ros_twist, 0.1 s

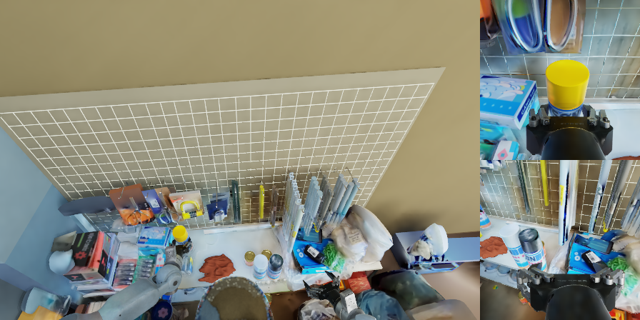R 306 -323 198, 79 23 -56, 29 -96 1, 104. L 567 262 125, 84 -1 -54, -1 -100 0, 66. Camera -55 -17 1283, 70 -3 -71, -8 -100 -3

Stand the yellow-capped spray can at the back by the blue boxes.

right_twist: {linear: {x: 0.000, y: 0.000, z: 0.000}, angular: {x: 0.00, y: 0.00, z: 0.00}}
right_gripper: {position: 0.104}
left_twist: {linear: {x: 0.049, y: -0.001, z: -0.002}, angular: {x: 0.03, y: 0.03, z: 0.07}}
left_gripper: {position: 0.025}
